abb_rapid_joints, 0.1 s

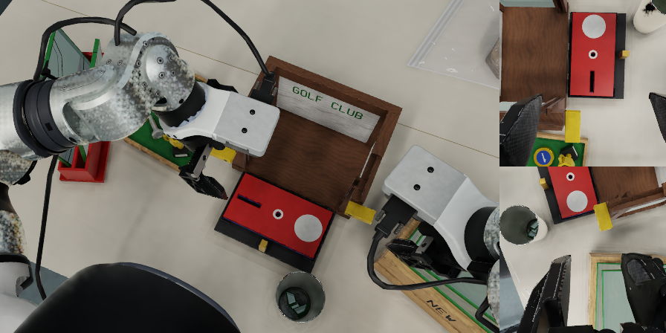R joints -97 -75 57 -12 41 64 73, 278 -121 191, 9 41 -91, 98 -22 0, 40. L joints -86 62 -46 -14 -26 64 -76, 277 76 160, 5 -48 -87, -100 -9 0, 82. Camera 99 -34 681, 32 17 -93, 46 -89 0
T_ROB_R: MoveAbsJ [-97.3,-74.9,57.3,-11.7,40.6,63.9,72.7], vmax, fine, tool0;
T_ROB_R: g_MoveTo 39.5;
T_ROB_L: MoveAbsJ [-86.4,61.5,-46.3,-14.5,-26.2,63.7,-76.1], vmax, fine, tool0;
T_ROB_L: g_MoveTo 82.0;

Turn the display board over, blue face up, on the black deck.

T_ROB_R: g_MoveTo 40.2;
T_ROB_L: MoveAbsJ [-85.8,45.2,-52.9,-12.9,-22.6,70.1,-66.0], vmax, fine, tool0;
T_ROB_L: g_MoveTo 83.0;
